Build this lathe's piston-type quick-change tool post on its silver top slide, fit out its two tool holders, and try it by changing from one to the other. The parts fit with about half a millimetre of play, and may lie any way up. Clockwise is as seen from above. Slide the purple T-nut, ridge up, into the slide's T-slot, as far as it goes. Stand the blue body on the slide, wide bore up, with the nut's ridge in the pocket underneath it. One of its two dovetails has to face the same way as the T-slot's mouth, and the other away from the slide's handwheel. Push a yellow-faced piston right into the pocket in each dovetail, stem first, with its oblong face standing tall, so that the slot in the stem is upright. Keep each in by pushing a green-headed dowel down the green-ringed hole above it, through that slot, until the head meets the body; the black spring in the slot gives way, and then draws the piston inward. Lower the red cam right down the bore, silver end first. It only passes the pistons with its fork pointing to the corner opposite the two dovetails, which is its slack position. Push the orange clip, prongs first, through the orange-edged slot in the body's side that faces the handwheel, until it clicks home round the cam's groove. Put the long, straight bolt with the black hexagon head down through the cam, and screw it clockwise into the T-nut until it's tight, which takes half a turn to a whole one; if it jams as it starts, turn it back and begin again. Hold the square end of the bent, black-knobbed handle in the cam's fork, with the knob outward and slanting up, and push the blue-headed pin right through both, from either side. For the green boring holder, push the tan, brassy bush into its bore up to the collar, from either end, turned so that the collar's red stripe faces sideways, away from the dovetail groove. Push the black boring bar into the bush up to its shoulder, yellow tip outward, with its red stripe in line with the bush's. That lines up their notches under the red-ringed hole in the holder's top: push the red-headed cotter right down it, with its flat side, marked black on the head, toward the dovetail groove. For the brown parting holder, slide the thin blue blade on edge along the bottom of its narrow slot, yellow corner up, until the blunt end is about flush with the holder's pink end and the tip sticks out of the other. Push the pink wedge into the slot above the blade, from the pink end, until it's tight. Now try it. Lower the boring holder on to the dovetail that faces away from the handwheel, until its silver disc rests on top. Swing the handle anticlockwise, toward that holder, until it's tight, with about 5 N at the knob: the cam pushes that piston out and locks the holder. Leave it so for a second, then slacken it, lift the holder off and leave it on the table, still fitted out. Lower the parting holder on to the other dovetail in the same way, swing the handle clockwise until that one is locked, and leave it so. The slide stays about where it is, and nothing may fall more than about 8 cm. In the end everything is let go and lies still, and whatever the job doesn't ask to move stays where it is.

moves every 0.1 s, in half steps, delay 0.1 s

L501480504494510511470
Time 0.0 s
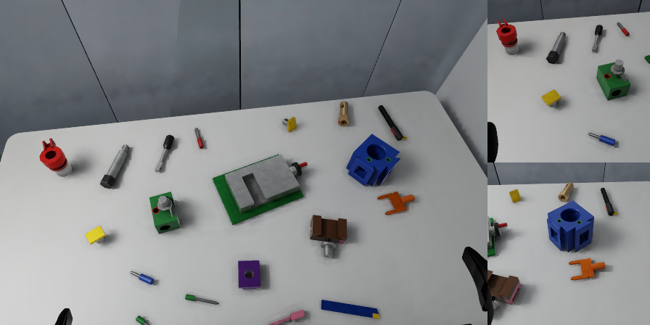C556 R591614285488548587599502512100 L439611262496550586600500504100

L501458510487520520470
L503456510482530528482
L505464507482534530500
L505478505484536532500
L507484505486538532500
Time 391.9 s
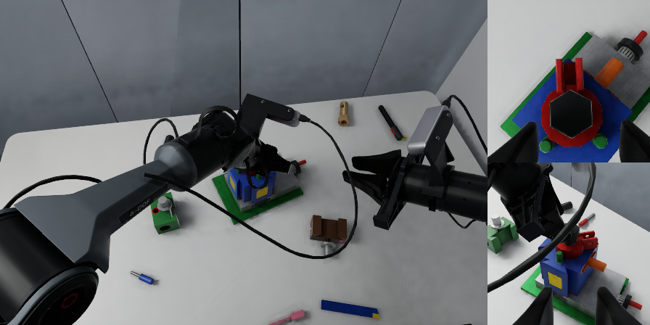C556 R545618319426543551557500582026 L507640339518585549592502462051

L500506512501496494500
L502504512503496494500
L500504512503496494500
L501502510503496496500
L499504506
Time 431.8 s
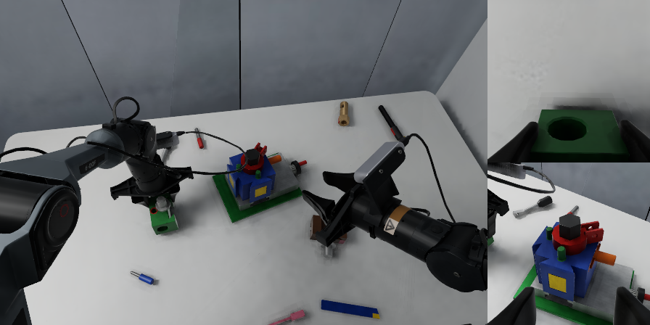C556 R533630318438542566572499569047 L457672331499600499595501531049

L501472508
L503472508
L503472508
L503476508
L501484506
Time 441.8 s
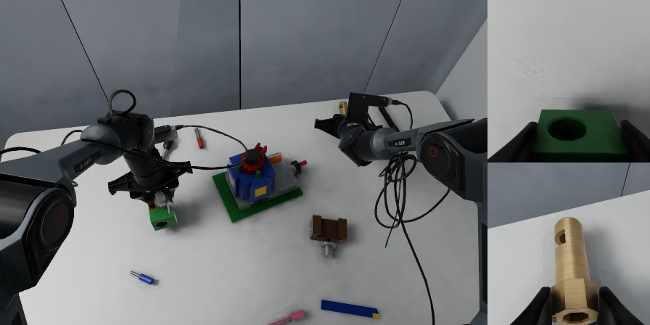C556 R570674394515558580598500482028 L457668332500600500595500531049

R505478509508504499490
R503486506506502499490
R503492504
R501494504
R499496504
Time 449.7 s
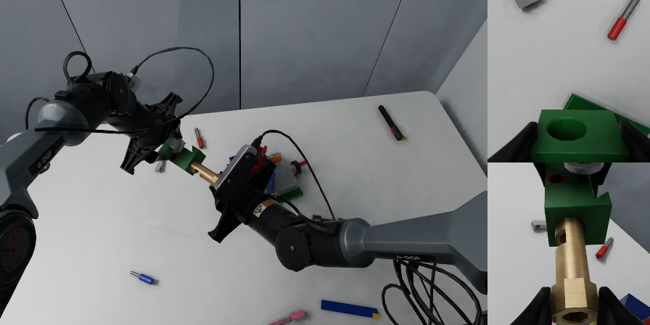C556 R491642327444545569560464572028 L467642347521593529552464578049

R495500505
R497500504
hold
hold
hold
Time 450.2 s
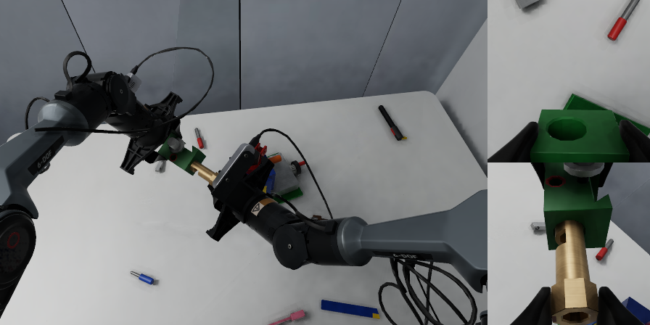C556 R490642328444545569560464572028 L467642347521593529552464578049

R495500505500500498509
R491500509
R484500512
R480502515
R477500519
R477500519
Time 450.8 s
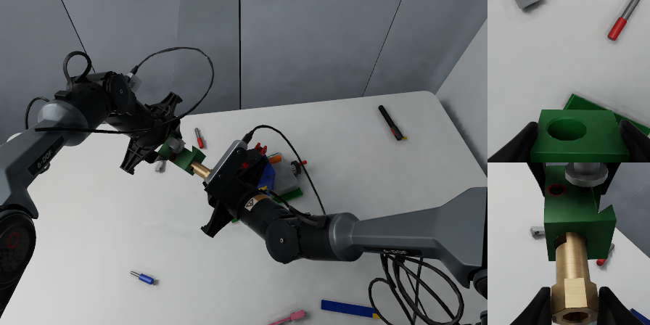C556 R487642330444546569559464572028 L467642347521593529552464578049

R477500519
R477500519
R484502512
R486500512 L504500499
R486500512 L509502495
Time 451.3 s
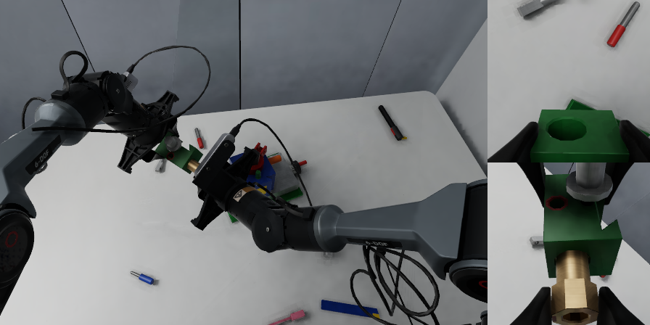C556 R483642333444546569559463572028 L465641347521593530551464578049

R484500514 L509502495
R489500511 L509500495
R491500509 L507500495
R493500507 L504500497
R493500505
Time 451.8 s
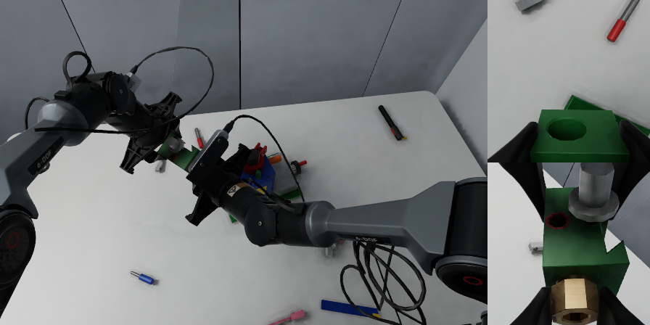C556 R480642335444546569559463572028 L467641347521593529552464577049

R495500505
R495498505
R497498504
R497496504
R497496504502500502500
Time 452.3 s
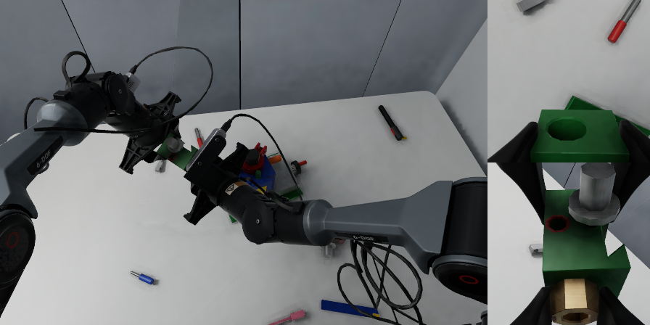C556 R480642335444546569559463572028 L466641347521593529552464578049

R497496504
R497496504
R497496504
R497496504
R497496504
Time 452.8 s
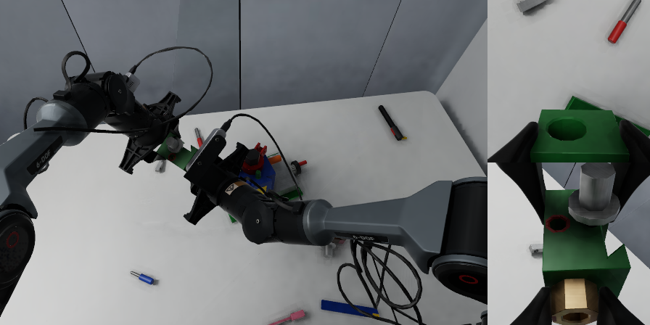C556 R480642335444546569559463572028 L466641347521593529552464578049

R499496504
R499496504
R500496502
hold
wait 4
R500498502500500502514
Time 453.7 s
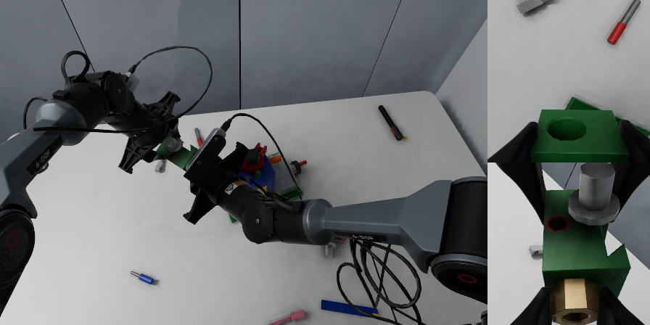C556 R479642336444546569559463572028 L466641347521593529552464578049

R500498500500500500512
R505496491500500500506
R507494477
R513490476
R516488472
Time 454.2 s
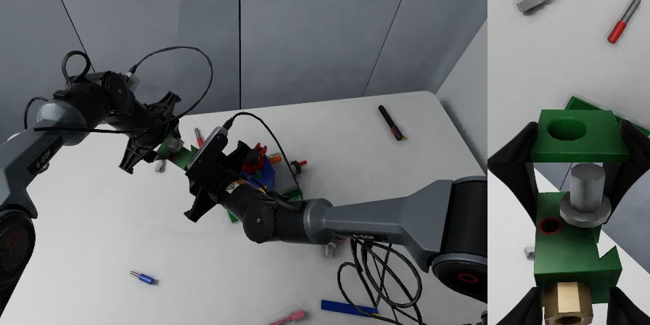C556 R480642336444545570560463571039 L466641347521593529552464578049

R516488474 L494500501
R517492476 L489502505
R521498477 L485502506
R521502477 L485500506
R519502478 L487502504
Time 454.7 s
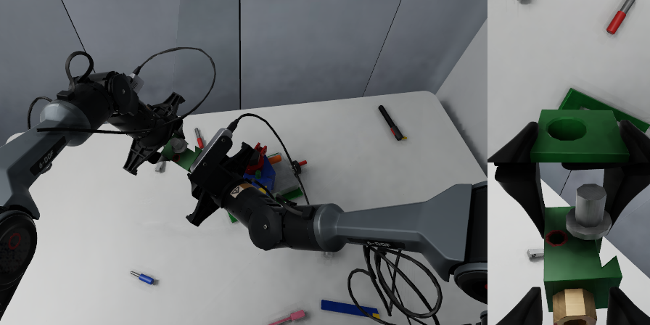C556 R482638333444543570560463571039 L468641346523593528552464578049

R515504482 L489502505
R512506485 L489500505
R512508487 L494500503
R511508489 L496500503
R511508489
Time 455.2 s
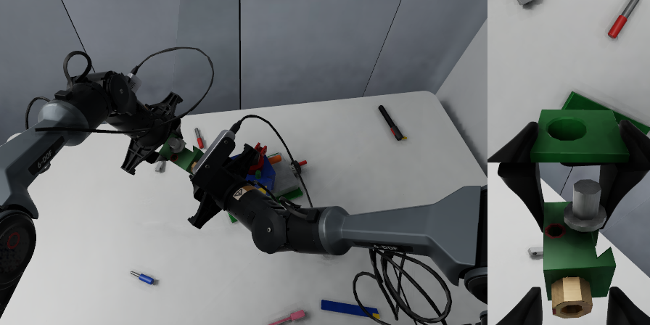C556 R483638332444543570560463571039 L467641346522593528551465578049

R507508491
R503506492
R501504496
hold
hold
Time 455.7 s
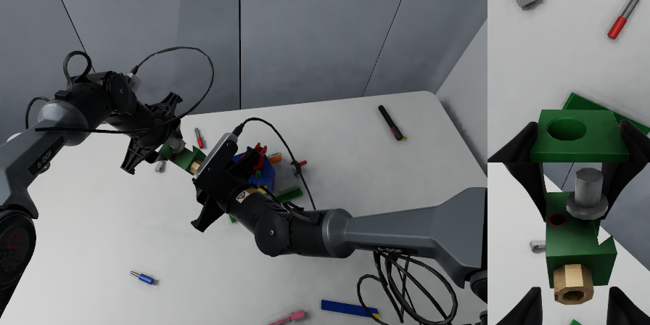C556 R484638331444545570560463571039 L467641346522593528552464578049

hold
R529496506496502499505
R557490512492504499505
R579486516488506500500
R560490516492506501500
R562494520492506501500
R568496523490508501500
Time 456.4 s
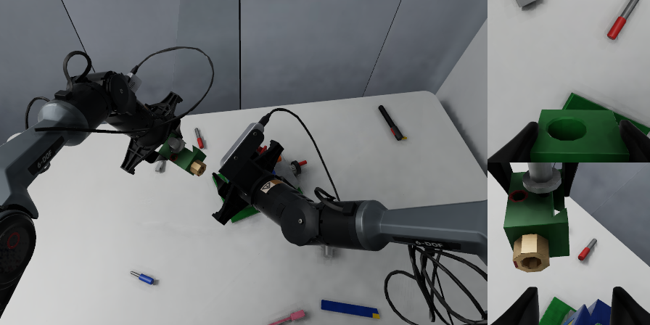C556 R495636332447548570562466571043 L467641347522593529552464578049

R579498527488508500500
R558498520492506501500
R558502522490506501500
R563504525488506500500
R579504531486510500500
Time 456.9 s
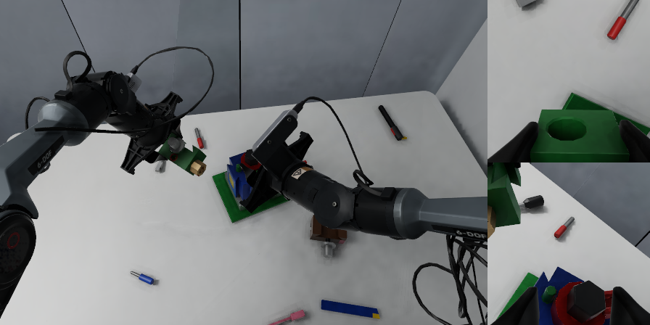C556 R508635337450552569566471569043 L467641347522593529552464578049

R558504522490508501500
R558506522490508501500
R563508527488508500500
R576510532486510500500
R557510524490508501500
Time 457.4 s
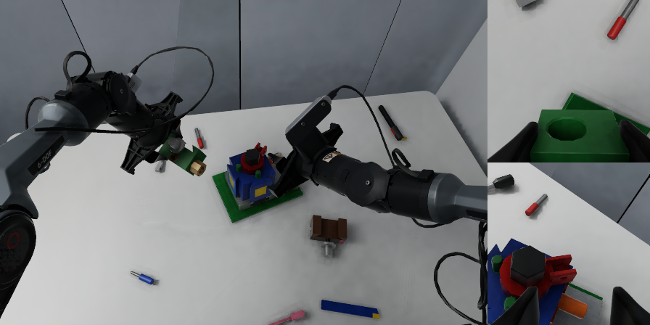C556 R522635342455557568571477566043 L467641347522593529552464578049

R557512526488508500500
R563512530486510500500
R576512536484512500500
R555506529490510501500
R552506533490510501500
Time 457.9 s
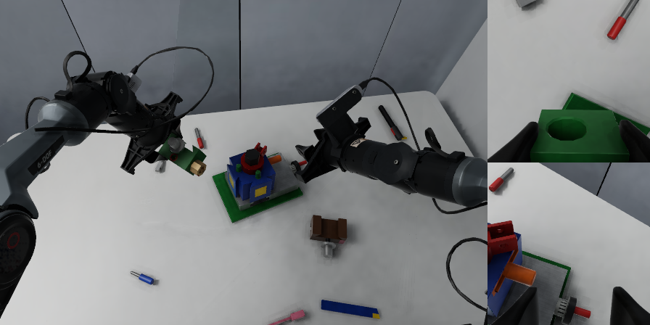C556 R536638348460564566577483562043 L467641347522593529552464578049

R560508538488512500500
R571512544486514500500
R554514533488510500500
R554520533486510498500
R560524536486510498500
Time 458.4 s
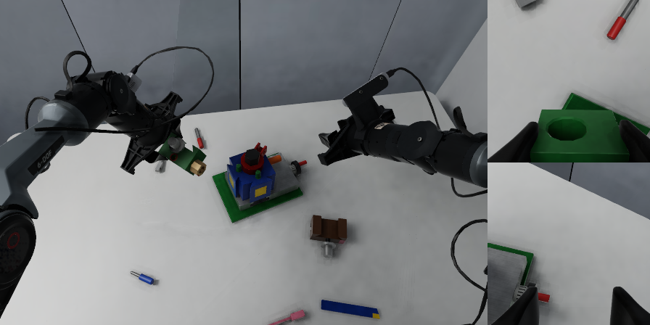C556 R548638355465568565582488556043 L467641347522593529552464578049

R573526544484514500500
R554522533488510498500
R554522533488510498500
R560526536486510498500
R571530542484514500500
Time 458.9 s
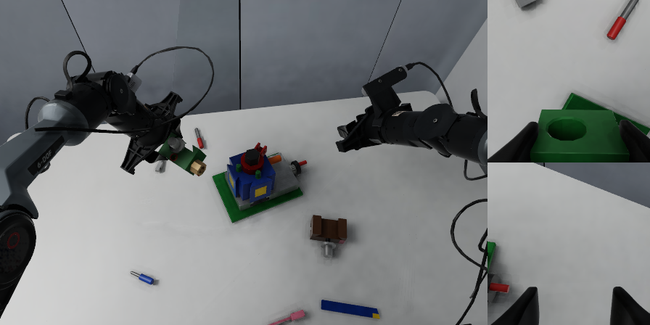C556 R560642361471573562586492550043 L467641347522593529552464578049

R556526532486510500500
R557528530486510500500
R562532532486510500500
R574536538484514500500
R557530528488510500500
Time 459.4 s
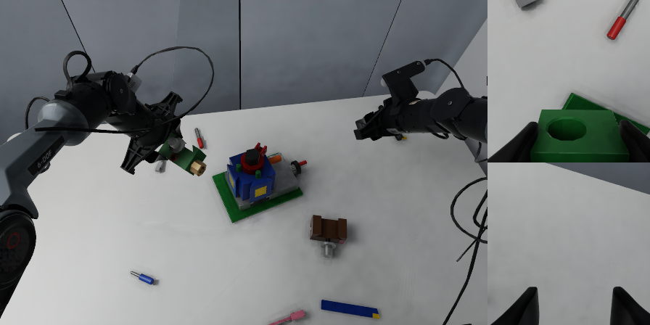C556 R572646368475578558590496544043 L467641347522593529552464578049

R557532526488510500500
R563536527488510500500
R574542532486512500500
R557534524488510498500
R558538522488510500500
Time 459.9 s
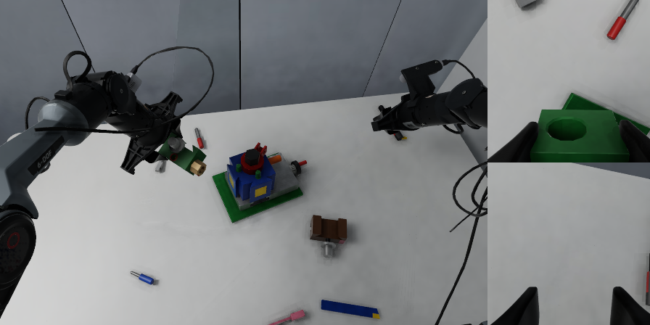C556 R585652374480581555593499536043 L467641347522593529552464578049

R564544523488512500500
R567550525486512500500
R556542518488510500500
R547538512490508501500
R539536509492506501500
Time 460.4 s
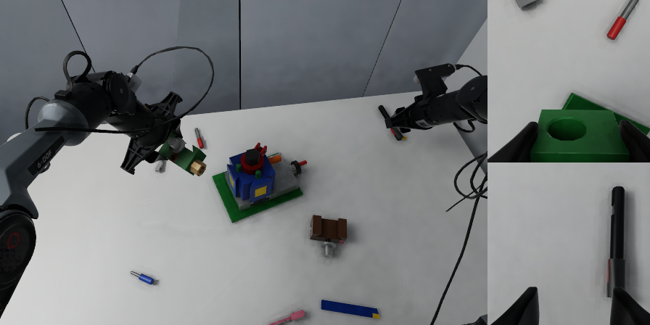C556 R596658378483585550596502529043 L467641347522593529552464578049

R537536509492506501500
R533534508492504501500
R527530508494504501500
R524526505494502499500
R522524503
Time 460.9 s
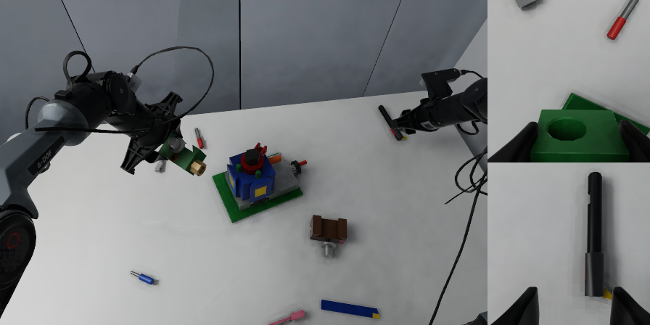C556 R601663380484586548597504525043 L467641347522593529552464578049

R520522503496502499500
R520522503
R520520505496502499500
R516516504
R512512504
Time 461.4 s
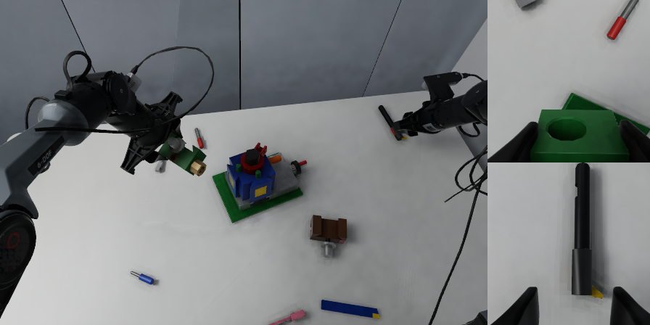C556 R604666380485587547597504524043 L467641347522593529552464578049

R508510501
R508510499
R508510499
R506510499
R506510499
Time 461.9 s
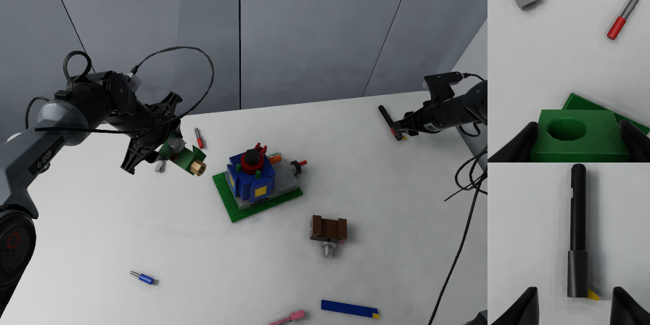C556 R605667381485587547597504524043 L467641347522593529552464578049

R502506498
hold
hold
hold
R497518510500502500494
R493532519500502500494
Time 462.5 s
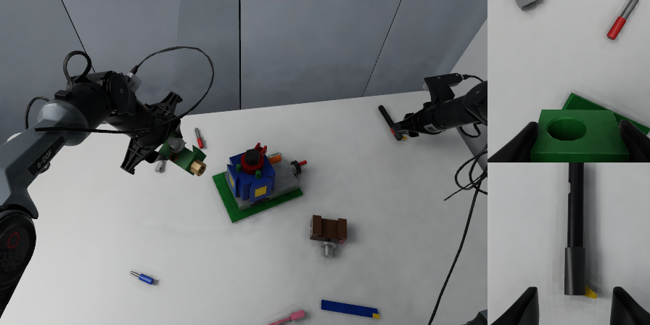C556 R605668381485587546597504524042 L467641347522593529552464578049

R493540523
R495534524
R493524523504500499492
R493518521504500499492
R493512521
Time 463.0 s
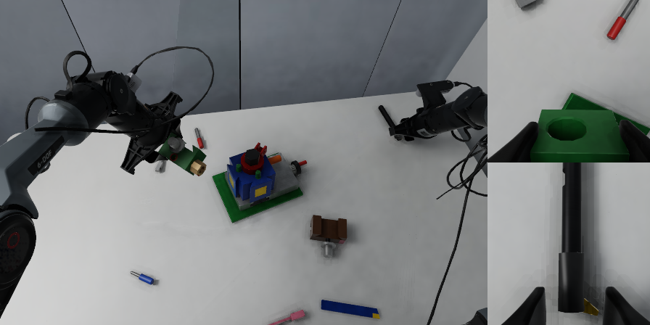C556 R605676383485589544597505523033 L467641347522593529552464578049

R493508519
R494508517
R494510517
R492506515
R492504515
